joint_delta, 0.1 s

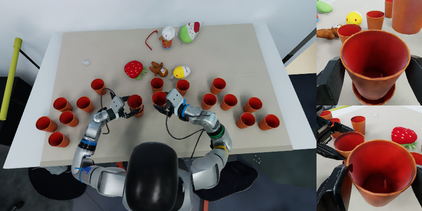R joints -46 -41 10 -32 75 65 -4, 305 -32 183, 59 72 -36, 77 -63 -1, 66. L joints -17 58 -3 -13 -43 22 -40, 321 82 132, 46 -84 -27, -88 -48 0, 65. Camera 2 1 872, 38 -3 -93, -9 -100 0

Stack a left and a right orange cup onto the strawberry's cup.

R500500500500500500500490 L514468471545547443484490
